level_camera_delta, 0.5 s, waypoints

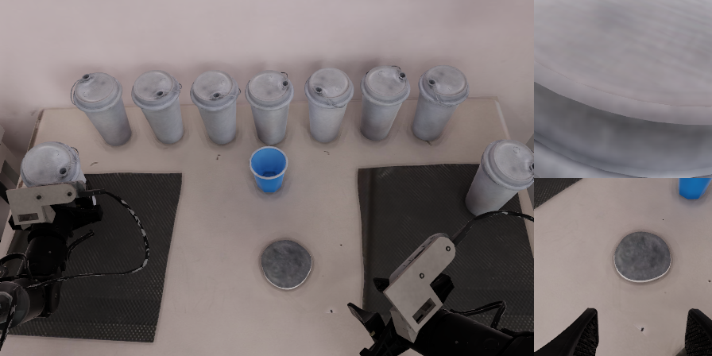R 115 645 200, -52 65 56, 74 0 68, 47. L -371 744 427, -8 35 93, 100 -2 9, 69. Camera 848, -3 86 52, 100 3 0

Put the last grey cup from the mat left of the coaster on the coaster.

R500500500500500500483 L581498476498531500495
